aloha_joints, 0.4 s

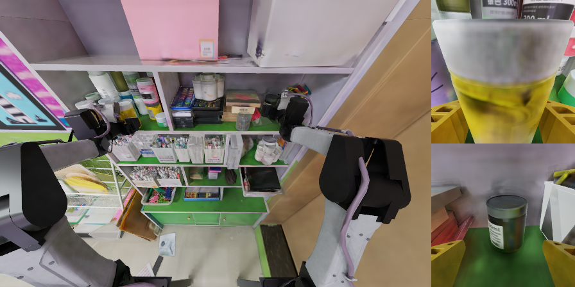R joints -7 121 93 24 -4 0, 636 -302 329, 100 -4 -6, -4 -100 -1, 87. L joints 27 108 75 24 34 1, 533 404 309, 98 -13 -13, -12 -99 7, 65. Camera 42 7 610, 74 0 -67, 0 -100 1
[0.465, 1.889, 1.309, 0.423, 0.597, 0.013, 0.69, -0.118, 2.105, 1.626, 0.418, -0.074, -0.009, 0.93]

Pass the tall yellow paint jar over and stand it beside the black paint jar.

[0.484, 1.684, 1.136, 0.467, 0.806, 0.028, 0.55, -0.167, 1.853, 1.319, 0.504, -0.199, -0.008, 0.93]
